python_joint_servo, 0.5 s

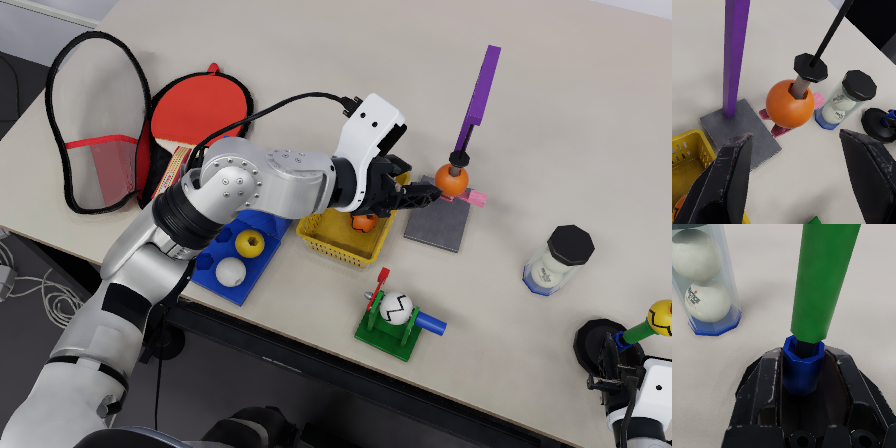R joints -23 -51 25 50 53 -12 30, 393 -292 40, 93 26 -25, 27 -96 0, 21. L joints -69 32 -25 19 -92 59 27, 407 1 190, 67 -57 -48, -49 -82 30, 50. Camera 74 -59 687, 43 21 -88, 44 -90 0
right.servo_j([-0.404, -0.885, 0.437, 0.876, 0.933, -0.209, 0.530])
right.gripper.move(0.021)
left.servo_j([-1.201, 0.556, -0.442, 0.329, -1.600, 1.038, 0.466])
left.gripper.move(0.050)

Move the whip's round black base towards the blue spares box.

right.servo_j([-0.380, -0.946, 0.425, 0.738, 0.948, -0.119, 0.481])
right.gripper.move(0.000)
left.gripper.move(0.051)
